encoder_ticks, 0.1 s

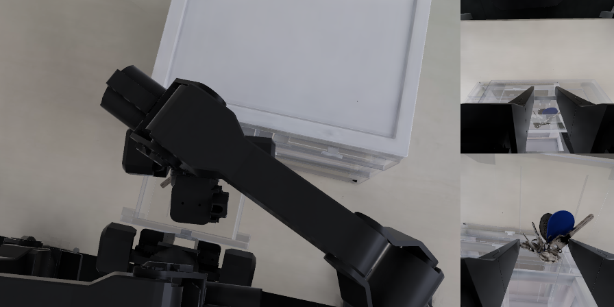R joints 61 112 108 -86 2 -121, 182 36 177, 3 -1 -100, -3 100 -1, 62. L joints -89 83 70 -76 -22 96, 72 44 181, 38 -1 -92, 7 100 2, 26. Camera 68 -18 869, 19 3 -98, 14 -99 0
2744,3318,3271,1074,2066,675,62,1034,2987,2842,1182,1792,3137,26

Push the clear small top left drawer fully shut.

2743,3323,3274,1071,2067,675,76,1034,2987,2842,1182,1792,3137,20
